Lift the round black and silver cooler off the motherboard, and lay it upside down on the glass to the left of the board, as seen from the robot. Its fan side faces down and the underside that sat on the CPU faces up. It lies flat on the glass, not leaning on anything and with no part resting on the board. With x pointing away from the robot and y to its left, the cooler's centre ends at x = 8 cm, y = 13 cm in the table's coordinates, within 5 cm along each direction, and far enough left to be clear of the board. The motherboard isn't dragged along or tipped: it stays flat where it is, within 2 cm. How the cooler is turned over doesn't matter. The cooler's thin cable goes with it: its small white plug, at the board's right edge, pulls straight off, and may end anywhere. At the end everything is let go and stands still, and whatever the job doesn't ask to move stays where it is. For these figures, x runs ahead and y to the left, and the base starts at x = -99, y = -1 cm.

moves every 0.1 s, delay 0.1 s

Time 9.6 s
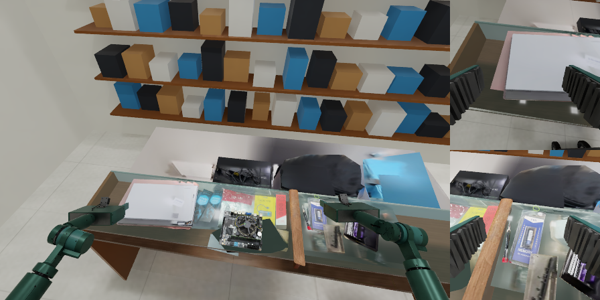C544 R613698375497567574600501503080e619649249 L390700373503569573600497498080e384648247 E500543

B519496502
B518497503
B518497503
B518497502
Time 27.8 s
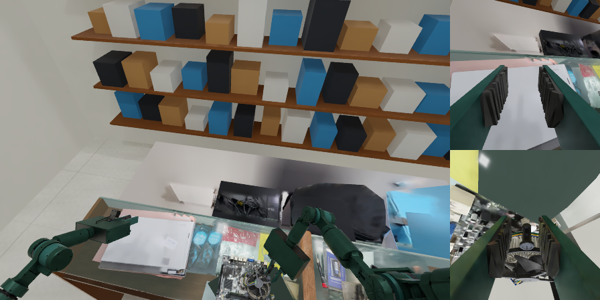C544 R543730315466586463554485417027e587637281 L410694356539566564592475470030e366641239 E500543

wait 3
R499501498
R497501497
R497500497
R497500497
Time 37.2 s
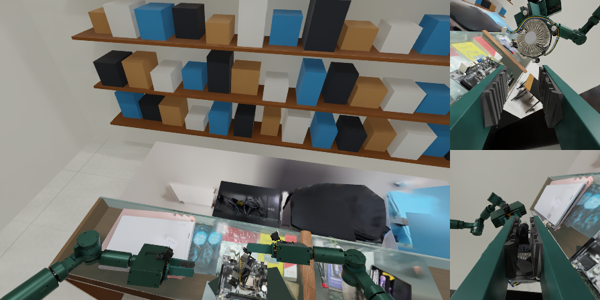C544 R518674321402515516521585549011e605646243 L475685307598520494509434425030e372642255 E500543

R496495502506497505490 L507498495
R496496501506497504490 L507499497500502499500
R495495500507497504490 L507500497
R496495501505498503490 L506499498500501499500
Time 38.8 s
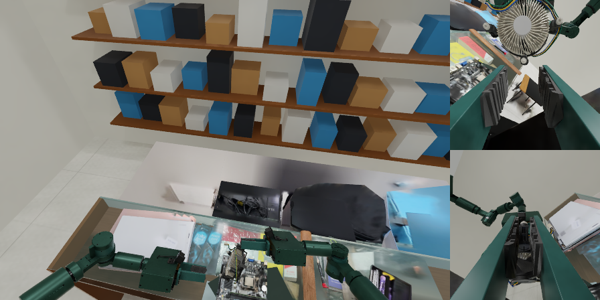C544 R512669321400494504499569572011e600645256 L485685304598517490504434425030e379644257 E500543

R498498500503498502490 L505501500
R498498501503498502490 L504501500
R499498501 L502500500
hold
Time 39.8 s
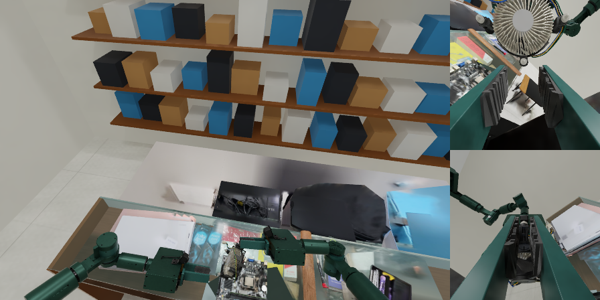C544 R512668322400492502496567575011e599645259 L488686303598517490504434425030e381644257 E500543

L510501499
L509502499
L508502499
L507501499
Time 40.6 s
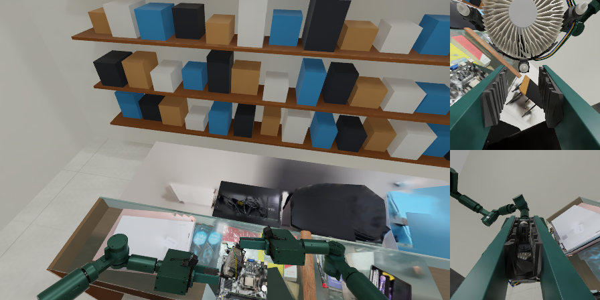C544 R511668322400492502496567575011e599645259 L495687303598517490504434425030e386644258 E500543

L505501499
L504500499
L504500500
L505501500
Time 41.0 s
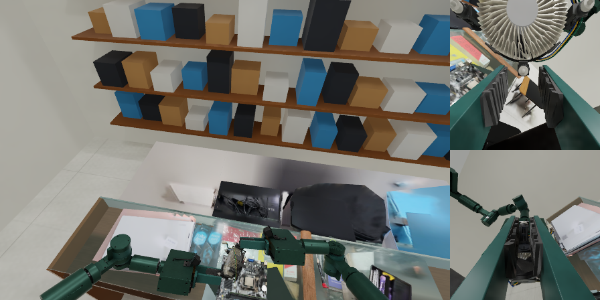C544 R511668322400492502496567575011e599645259 L497687303598517490504434425030e388644258 E500543

L505501499
L504501499
L504501500
L505501500
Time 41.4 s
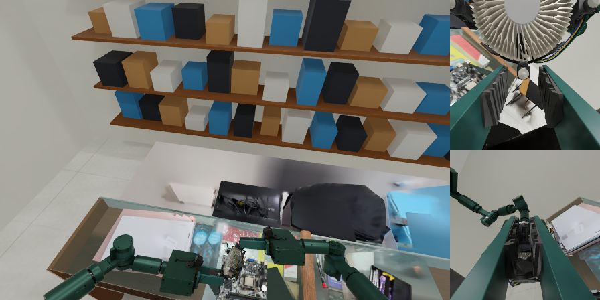C544 R511668322400492502496567575011e599645259 L499688302598517490504434425030e389644258 E500543

L505500500
L502500500
hold
hold
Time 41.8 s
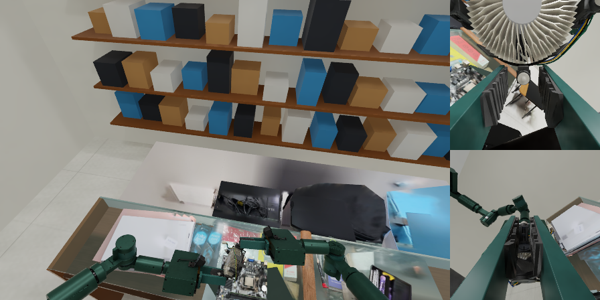C544 R511668322400492502496567575011e599645259 L500688302598517490504434425030e390644258 E500543

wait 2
L500500500500500499470
L500500500500500499470
L501500499500500500480
L500500500500500500489
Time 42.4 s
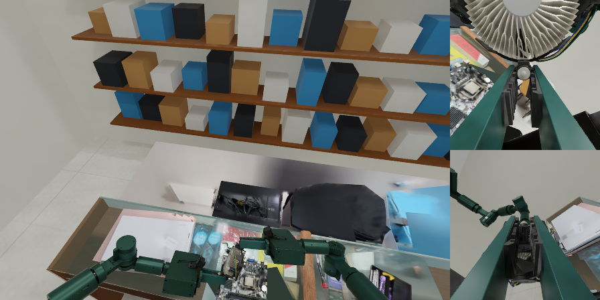C544 R512668322400492502496567574011e599645259 L500689302598518490504434425012e391644258 E500543

L500500500500500500489
L500500500500500500489
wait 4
R500500500500500500524
R500500500500500500524
R500500500500500500518
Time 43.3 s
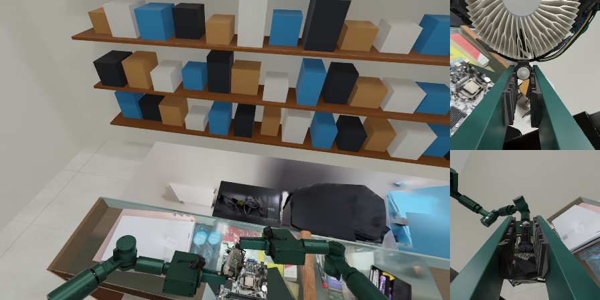C544 R512668321400492502496567574028e599645259 L500689302598518490504434425012e391644258 E500543

R500500500500500500506
hold
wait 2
R503501500 L496504503500499505490
R506501500 L493509505501498509490
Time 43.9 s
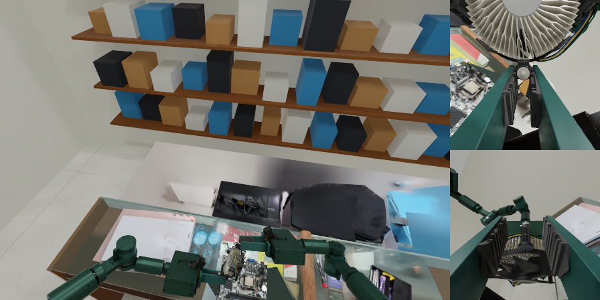C544 R512667321400491502495567574035e600645259 L500689303598520490506434426012e389644258 E500543

R507500500 L491511506502498510490
R509501500 L491511505501498511490
R509501500 L491510506502498511490
R509500500 L490512507501497511490
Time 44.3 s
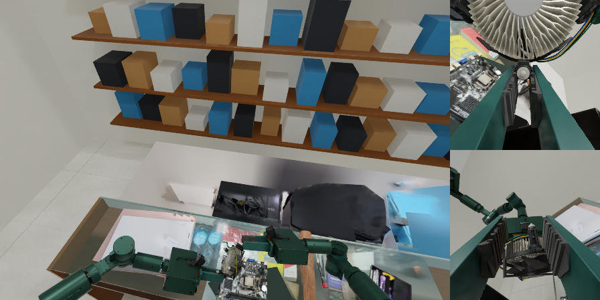C544 R515667322400491502495566575035e601645259 L496693305593536494519438424012e385644258 E500543

R509501500 L491511507502498510490
R510501499 L492510506502498510490
R510501499 L491510506502498511490
R509501500 L491511506503499511490
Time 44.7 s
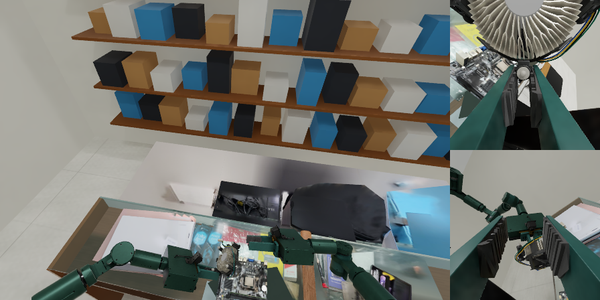C544 R519668321400491501495566575035e603645259 L492698308587550498531443424012e382644258 E500543

R509501500 L491510506503498510490
R509501500 L491510507502498510490
R509501499 L491510506502498511490
R509501499 L491510506502498511490
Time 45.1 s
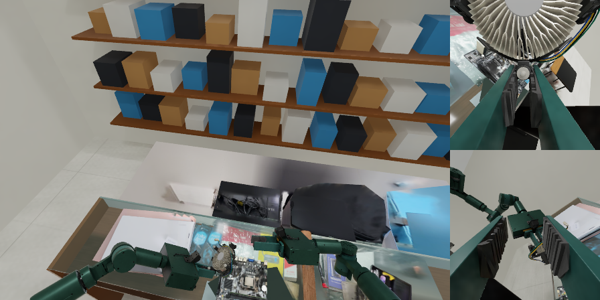C544 R522668321400491501495566575035e605645259 L487703311577564503543451424012e383644258 E500543

R509501500 L492510507502498510490
R510501500 L492509507502498510490
R510501500 L491509507502498510490
R509501500 L491509507502498510490
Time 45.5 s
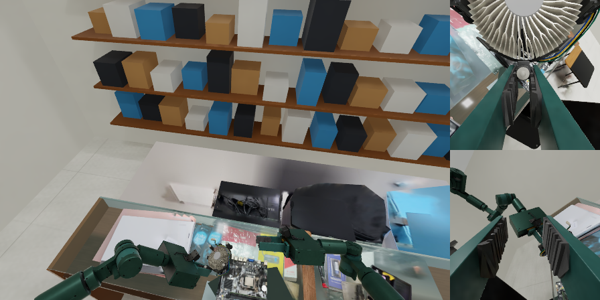C544 R526668321400491501495566575035e607645259 L484707313566575506552460425012e386644258 E500543

R509501500 L492509506502498511490
R509501500 L492509507502498511490
R509501500 L492509507502498510490
R509501499 L492509507502498510490
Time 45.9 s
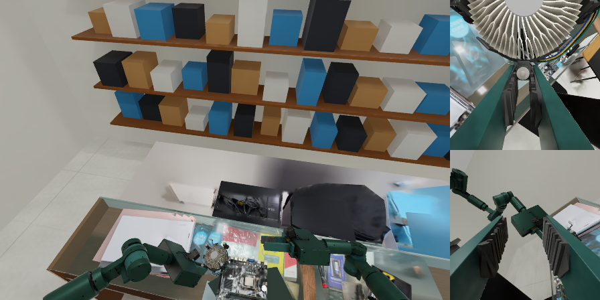C544 R530668321400491501495566575035e609645259 L480711316553584510560471425012e390644260 E500543

R509501499 L492509507502498510490
R510501500 L492509507502498510490
R510501500 L492509506502498510490
R509501500 L492509507502498511490
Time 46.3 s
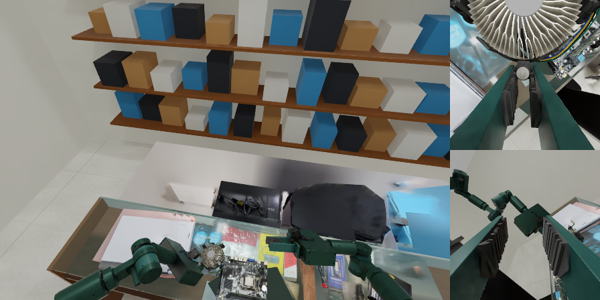C544 R534669321400491501495566575035e612645259 L476716318538591513566483427012e395643261 E500543

R509501500 L492509507502498511490
R509501500 L493507507502498509490
R508501500 L493508506501498509490
R505501499 L496505504501499506490
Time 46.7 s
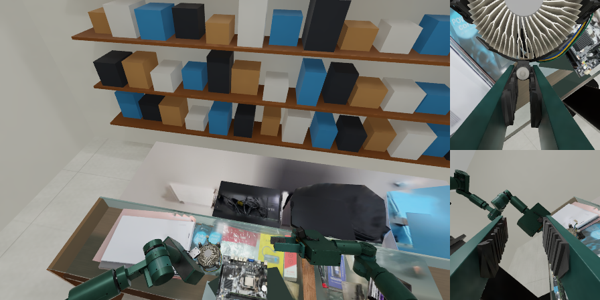C544 R538669321400491501495566575035e613645259 L472720321523596516570495428012e400642264 E500543

R505501499 L498504503501500503490e501498508
R507501500 L497507502501499503490e501498509
R506500500 L498508502
R505500500 L499508501
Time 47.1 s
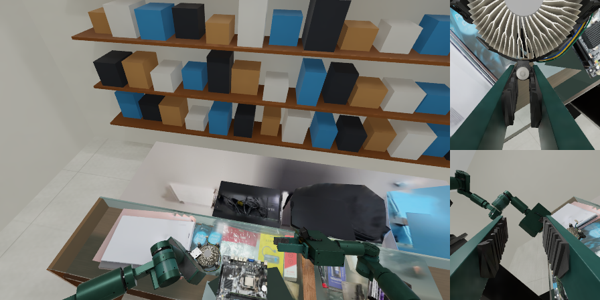C544 R540669321400491501495566575035e615645259 L472723321519597517570499429012e402642266 E500543

R505501500 L500506501
R504501500 L501506501
R503500500 L501506500
R504500500 L500505500
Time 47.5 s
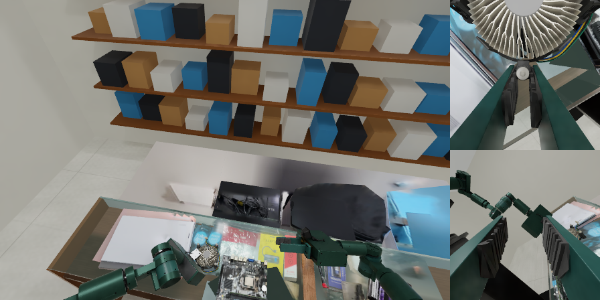C544 R542670321400491501495566575035e616645259 L471725322519597517570499429012e402642266 E500543

R503500500 L500504501e498498507
R503500500 L500504501e498498507
R503501500 L500504501
R503501500 L500504500
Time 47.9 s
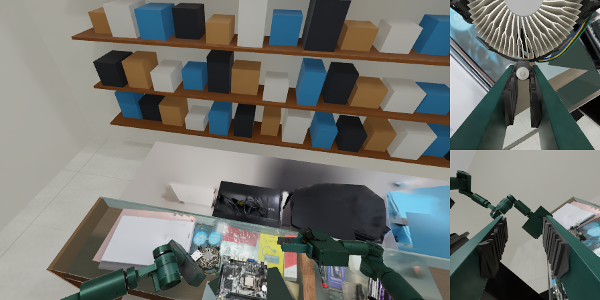C544 R543670321400491501495566575035e616644260 L472727321519597517570499429012e402641267 E500543

R503500500 L501504500
R503500500 L500504501
R503500500 L500504501
R503500500 L501504500
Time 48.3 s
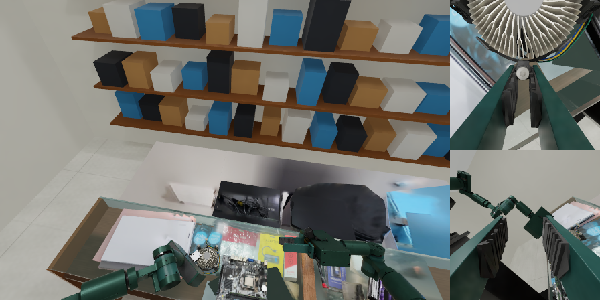C544 R544670321400491501495566575035e617644260 L471729322519597518570499429012e402641268 E500543

R503501499 L500504500
R503501499 L500504501e499498507
R501500500 L500503500e499498507
hold
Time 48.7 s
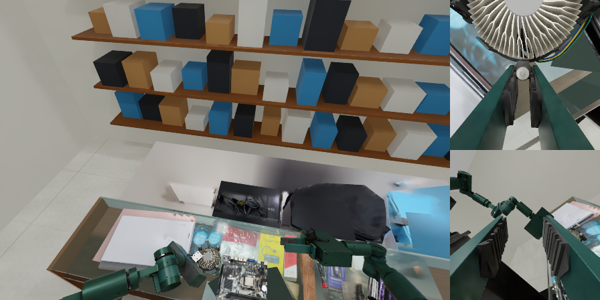C544 R545670321400491501495566575035e617644260 L472730322520596518570499428012e402641268 E500543

hold
hold
L500500500500500501515
L500500500500500501515
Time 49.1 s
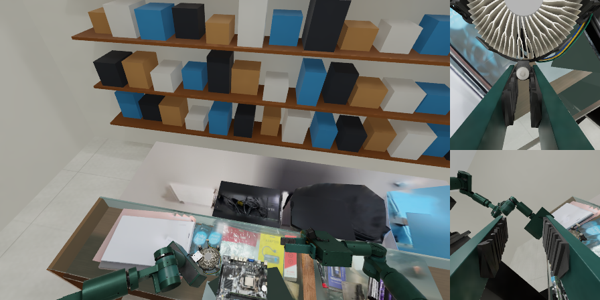C544 R545670321400491501495566575035e617644260 L472730322519596518570499429016e401641269 E500543

L500500500500500500510
hold
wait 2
L499494499
L498488498
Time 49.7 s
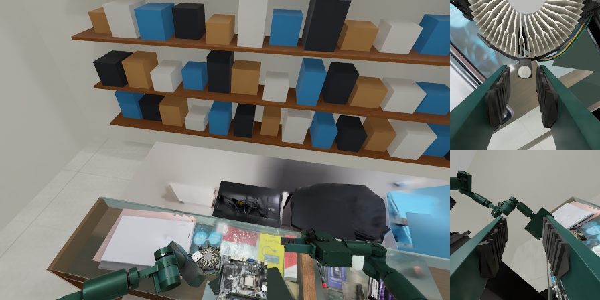C544 R545670321400491501495566575035e617644260 L472729322519596518570499428026e401641269 E500543

L498487498
L497487497
L497487498
L497488498
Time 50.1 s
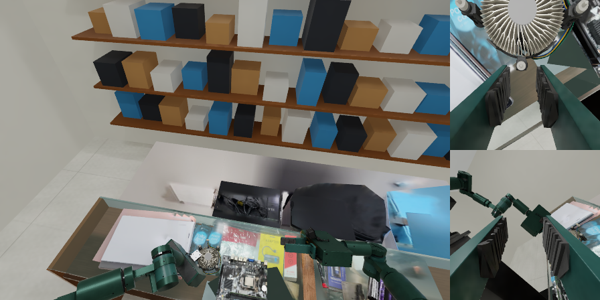C544 R545670321400491501495566575035e617644260 L471723321519596518570499428026e399641268 E500543

L497488497
L497487497
L497487498
L497487498
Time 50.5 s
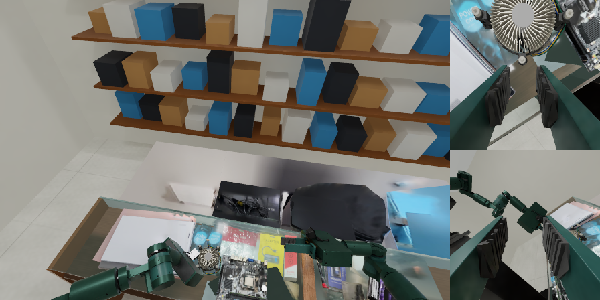C544 R545670321400491501495566575035e617644260 L470718319519596518570499428026e397642268 E500543

L497487498
L497488498
L499494499
hold
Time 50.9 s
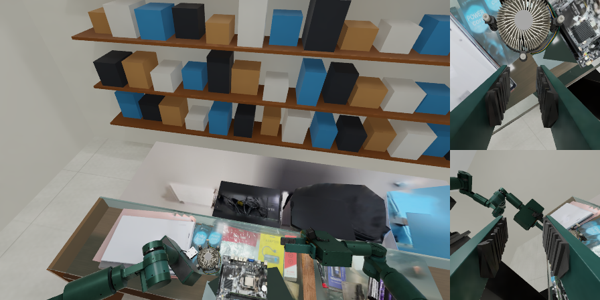C544 R545670321400491501495566575035e617644260 L469713319520596518569499428026e396642268 E500543

hold
hold
hold
hold
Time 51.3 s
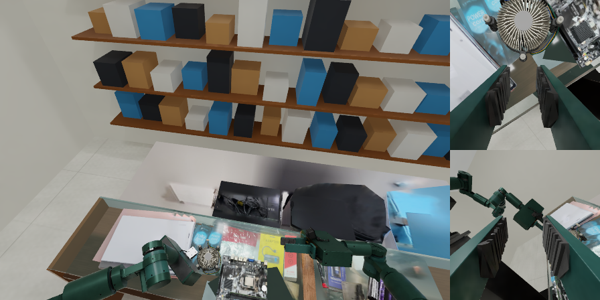C544 R545670321400491501495566575035e617644260 L469713319519596518570499428026e396642268 E500543

hold
hold
hold
hold
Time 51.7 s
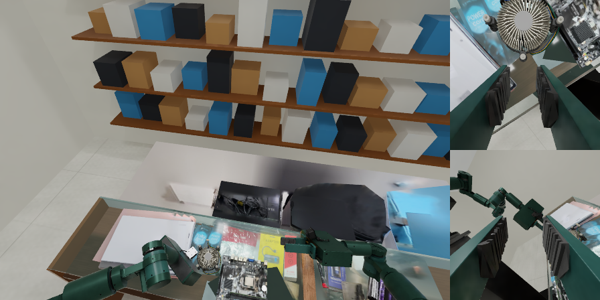C544 R545670321400491501495566575035e617644260 L469713319519596518570499428026e396642268 E500543

hold
hold
hold
hold
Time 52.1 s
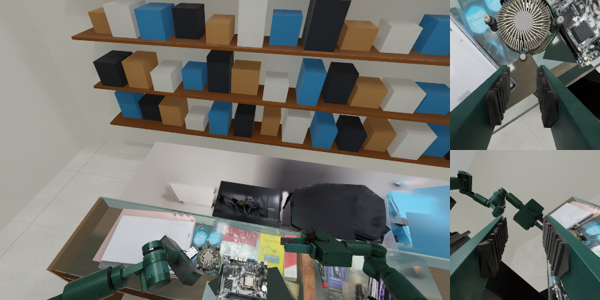C544 R545670321400491501495566575035e617644260 L469713319519596518570499428026e396642268 E500543

done
